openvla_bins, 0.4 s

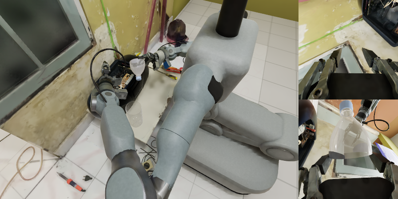R -80 -221 849, -78 34 -52, 43 -30 -85, 89. L -242 -177 764, -26 -67 70, -31 74 59, 55. Camera 921, 0 -54 -84

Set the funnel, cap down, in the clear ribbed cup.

135 163 101 163 114 123 141 93 149 105 128 119 114 140
